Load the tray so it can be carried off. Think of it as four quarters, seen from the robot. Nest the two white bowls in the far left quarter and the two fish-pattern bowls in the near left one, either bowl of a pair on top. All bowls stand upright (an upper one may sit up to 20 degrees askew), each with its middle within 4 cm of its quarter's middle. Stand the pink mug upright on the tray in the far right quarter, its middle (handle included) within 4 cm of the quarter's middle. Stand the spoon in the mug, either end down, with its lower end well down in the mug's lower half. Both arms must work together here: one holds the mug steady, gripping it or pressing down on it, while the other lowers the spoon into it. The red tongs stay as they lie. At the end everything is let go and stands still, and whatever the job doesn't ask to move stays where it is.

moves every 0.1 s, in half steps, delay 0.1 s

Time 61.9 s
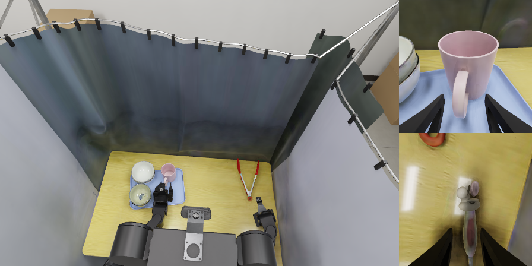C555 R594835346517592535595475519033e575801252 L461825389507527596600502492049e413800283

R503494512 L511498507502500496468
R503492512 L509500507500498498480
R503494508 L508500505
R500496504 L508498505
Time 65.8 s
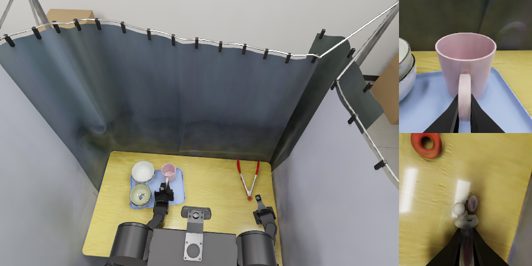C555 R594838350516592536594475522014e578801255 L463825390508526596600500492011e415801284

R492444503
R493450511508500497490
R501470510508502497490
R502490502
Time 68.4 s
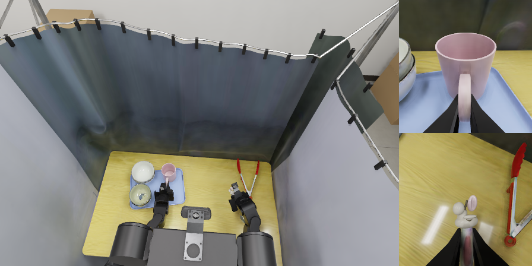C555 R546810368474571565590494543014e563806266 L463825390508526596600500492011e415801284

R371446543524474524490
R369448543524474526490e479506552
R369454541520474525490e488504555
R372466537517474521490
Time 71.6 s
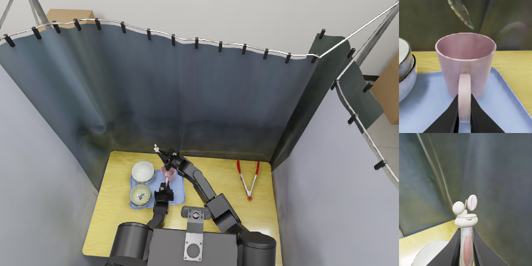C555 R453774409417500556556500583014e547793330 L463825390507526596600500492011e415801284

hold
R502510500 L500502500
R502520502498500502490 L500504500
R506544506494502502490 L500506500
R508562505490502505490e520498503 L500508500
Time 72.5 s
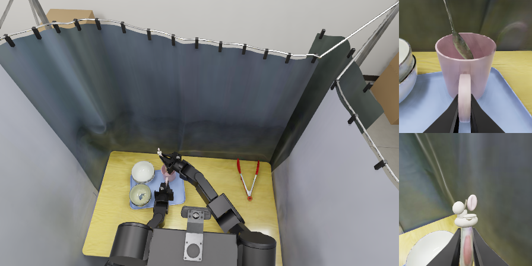C555 R455787410417499555555507583014e551793331 L462825390507526596600501492011e415801284

R506564506490500505490e507496508 L500506498
R504560506490500503490e507492512 L500506498
R504550504494500496490 L500504498
R504528506 L500504498
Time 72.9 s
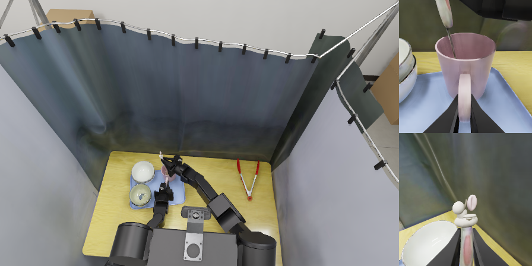C555 R456797411417499555555514583014e552792331 L462825390507526596600500493011e415801284

R500510502 L500504498
L500504498
L500504498
hold
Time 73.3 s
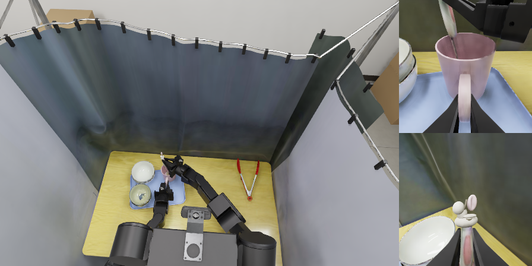C555 R457800412417500556555515582014e552792332 L462825390507526596600500493011e415801284

R498500498498500502524
R498500498498500502524
R498500498500500500520
hold
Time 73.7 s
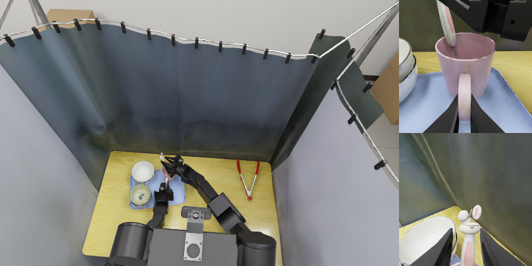C555 R457800412417500556555515582034e552792332 L462825390507526596600500493011e415801284

hold
hold
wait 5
R508496493
R515492487
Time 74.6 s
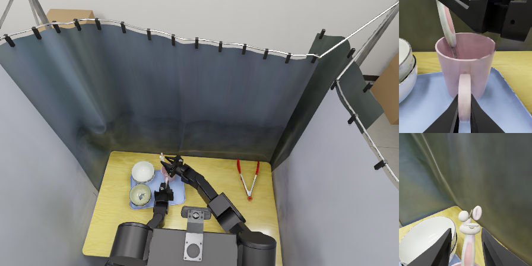C555 R457800412417501556555515582035e553793330 L462825390507526596600500493011e415801284

R536484469500500502507 L500502500500500500528
R555480458500500502507 L500502500500500500528
R569474453502502504509 L500494494500500500523
R569466455504502504506 L505474488504502498505
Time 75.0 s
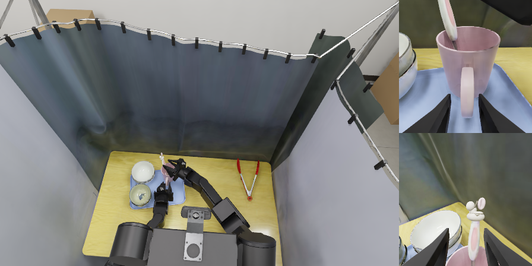C555 R462799405416502555554516583042e558795326 L462828390506528596600501493035e414801284

R555464460504502504506e555512460 L504460472
R546468469 L501446460
R530476476 L499440462506502500500
R517486479 L498444468506502502500
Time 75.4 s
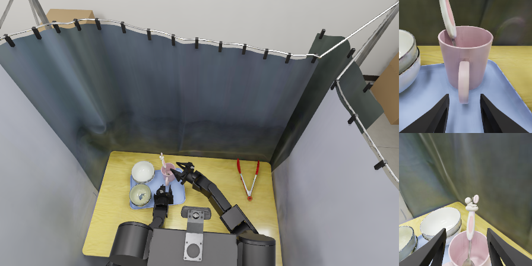C555 R473795399417501556555515582049e567798319 L462825384506529595600500493037e414800280

R509490487 L501452480508504499500
R510494495 L503462486508504499500
R508496497 L499472492506502500500
R506498498 L502476496
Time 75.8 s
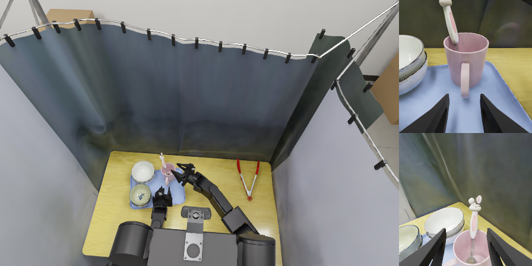C555 R473794397417500555555515582049e569798317 L462821380507529596600500493037e412799276

R506498498 L502478500
R508498497 L502480500
R506498498 L502480500
L500484500
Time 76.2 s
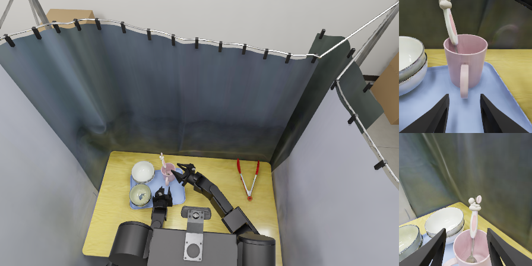C555 R474794397417500555555515582049e569798317 L462820380507528596600499493037e412799276

L498490500
L500496500
hold
hold
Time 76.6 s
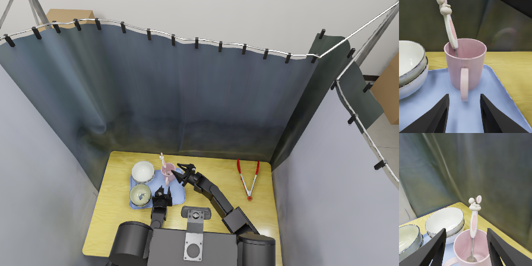C555 R474794397417500555555515582049e569798317 L462818380508527596600500492037e411798276

hold
hold
hold
hold
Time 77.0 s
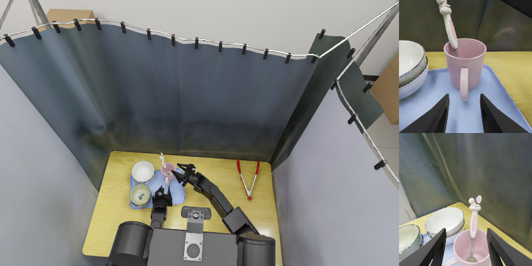C555 R474794397417500555555515582049e569798317 L462818380508527596600500492037e411798276

hold
hold
hold
hold
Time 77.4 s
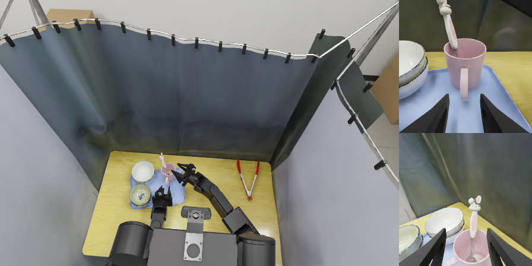C555 R474794397417500555555515582049e569798317 L462818380508527596600500492037e411798276

hold
hold
hold
hold
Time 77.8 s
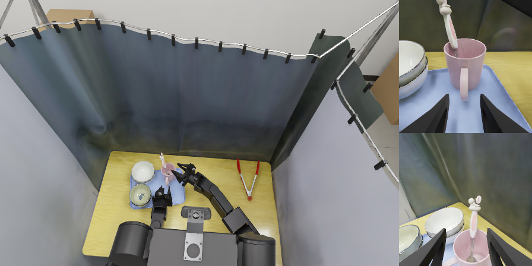C555 R474794397417500556555515582049e569798317 L462818380508527596600500492037e411798276

done
